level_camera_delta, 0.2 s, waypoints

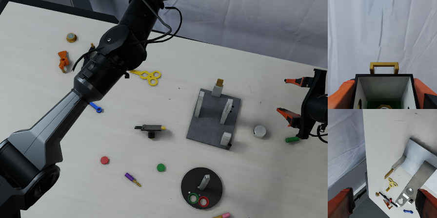R 307 693 359, -43 64 64, -14 65 -75, 70. L 6 440 536, 34 -1 94, 93 -16 -34, 58. Camera 895, 0 91 42, 100 0 0

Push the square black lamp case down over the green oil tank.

R500500500500500500499 L534521498494505496459
